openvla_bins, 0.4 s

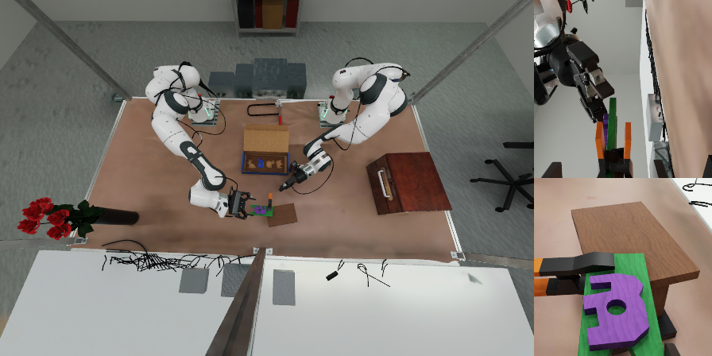R -74 172 913, 84 27 48, -13 95 -30, 88. L 84 68 954, -83 53 -16, 1 30 95, 64. Camera 1063, -1 -31 -95

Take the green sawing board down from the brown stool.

125 131 125 128 127 127 254 115 136 126 126 136 151 188
